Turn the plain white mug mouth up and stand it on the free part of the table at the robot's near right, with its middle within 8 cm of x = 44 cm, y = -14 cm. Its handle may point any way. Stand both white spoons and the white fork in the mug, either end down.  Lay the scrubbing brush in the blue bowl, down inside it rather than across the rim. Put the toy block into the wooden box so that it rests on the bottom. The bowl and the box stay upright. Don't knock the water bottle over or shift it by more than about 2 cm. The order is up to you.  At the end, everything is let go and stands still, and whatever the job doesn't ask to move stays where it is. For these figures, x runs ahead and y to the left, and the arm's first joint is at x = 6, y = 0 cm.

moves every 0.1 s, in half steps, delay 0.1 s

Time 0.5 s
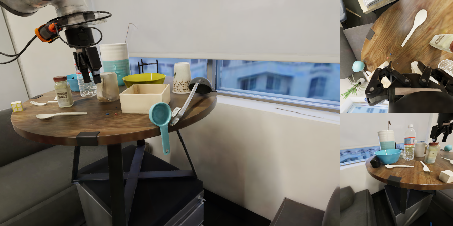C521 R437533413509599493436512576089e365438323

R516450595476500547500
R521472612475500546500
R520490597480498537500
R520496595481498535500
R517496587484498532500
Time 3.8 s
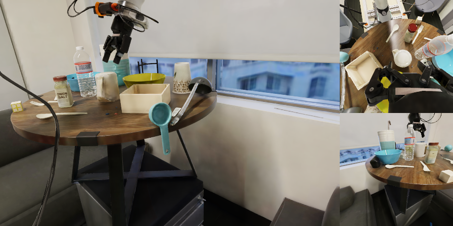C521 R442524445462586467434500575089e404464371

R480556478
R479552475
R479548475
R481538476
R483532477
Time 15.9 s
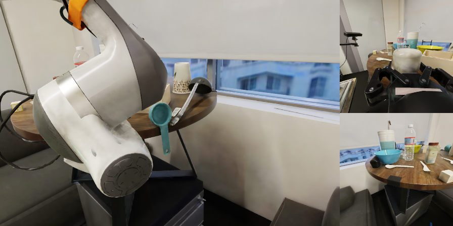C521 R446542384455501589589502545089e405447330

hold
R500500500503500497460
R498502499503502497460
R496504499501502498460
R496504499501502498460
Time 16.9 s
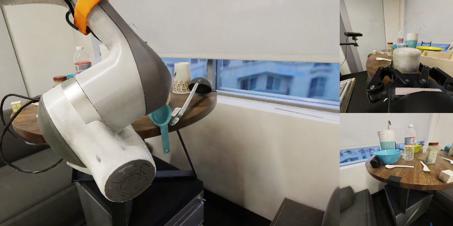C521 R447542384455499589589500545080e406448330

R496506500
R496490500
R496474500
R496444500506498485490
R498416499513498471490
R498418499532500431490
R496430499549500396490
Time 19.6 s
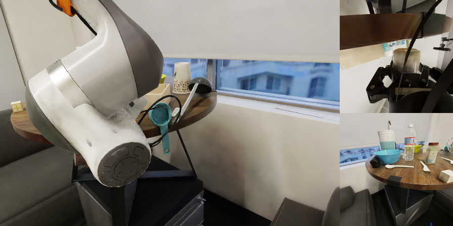C521 R447535385457499590410489457080e401446327

R500520496506496485490
R500512496503496491490
R501506496502496494490
R504504495502496494490
R506502496500496496490
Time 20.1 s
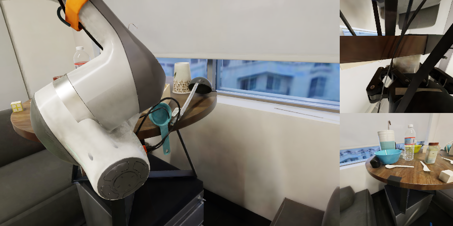C521 R446541385457499590410498457080e405447328

R506500496500496496490
R505500498500494496490
R505504498500494496490
R506504496500494496490
R506504496500494496490
R506504496500494496490
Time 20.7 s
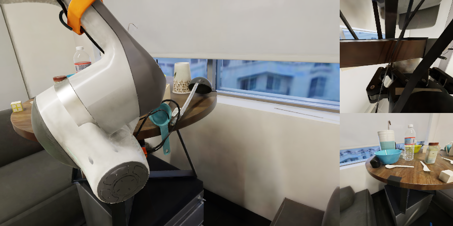C521 R446542385457499590410499457080e405448328

R506504496499494497490
R506504496499496497514
R506504496499496497509
R506504496499496497509
R506504496
R505500498
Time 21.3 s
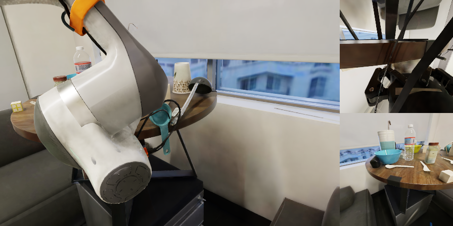C521 R446543384456500590410499456089e406448328

R501496498
R498492499
R496492499
R496492499
R498492499
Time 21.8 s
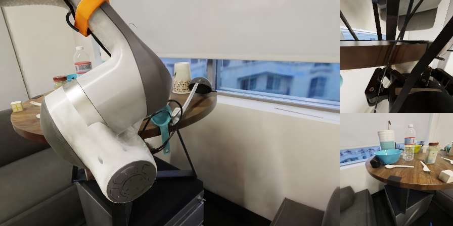C521 R447543384455501589411500455089e407449328

R497492501
R497494501
R497496501
R497496501
R497496501
R497496501
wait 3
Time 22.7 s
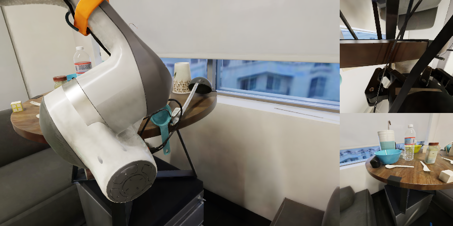C521 R447543384455500589411500455089e407449328

hold
hold
hold
hold
hold
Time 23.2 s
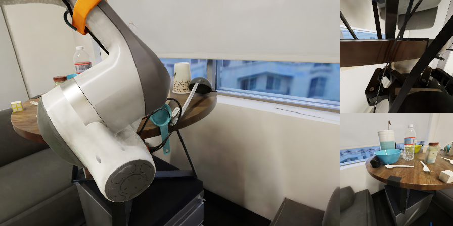C521 R446542384455500589411500455089e406448328

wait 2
R513478483
R521456467
R525416454488500493500
R528384446478498490500
R526368469466502483500
R521364495456504480500
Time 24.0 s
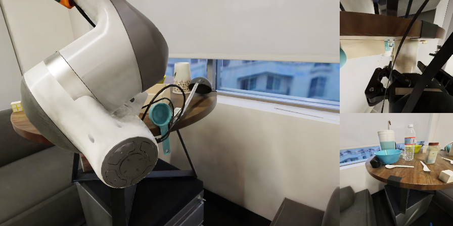C521 R449535380455503589411500455089e401445325

R521380542453512478500
R518394577453518478500
R516410606454522481500
R515422616455524483500
R512432617454526485500
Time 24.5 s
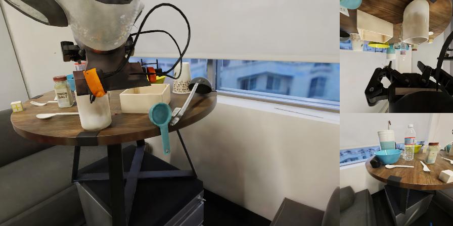C521 R455510388466536587407500464089e370438317

R515438614455528488500
R512450607459526491500
R513458598462524492500
R513468586468520495500
R511478587469518497500
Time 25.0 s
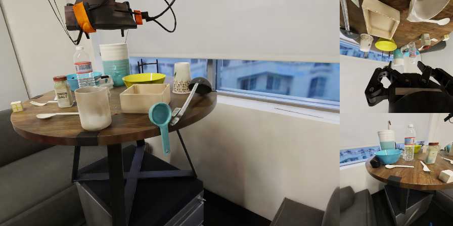C521 R455498408484560578402501479089e355439316

R507484590469518497500
R505488591469518497500
R500490598469518497500
R496494603470518500500
R498498604472516500500
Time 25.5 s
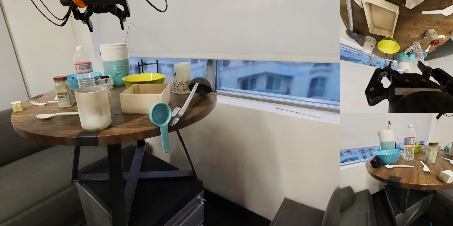C521 R453495422495575565400501491089e352439319

R495508607471516502500
R494516609471516504500
R495518607471516504500
R490524607470518506460
R487530606472518507460
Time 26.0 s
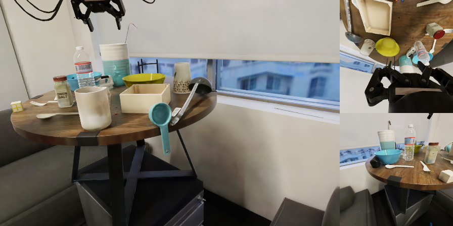C521 R448495436502586551400502501089e355439325

R487530598474516507460
R482538594473516509460
R478544590472518511468
R473546584472516511478
R466554581472516513487
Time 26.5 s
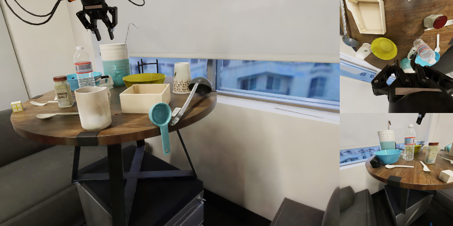C521 R441502451508595531401504514042e365439333

R461558577471516515500
R459562577470518517500
R457566576472518517500
R457566576472518517500
R461564571474516518500
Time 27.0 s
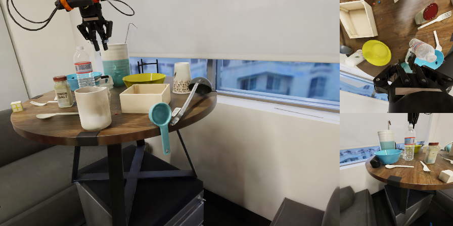C521 R432511461507599513403504525034e377441343

R471552562479512516500
R477546556482512515500
R481540546484510513500
R480536542484508513500
R482534538485508512500
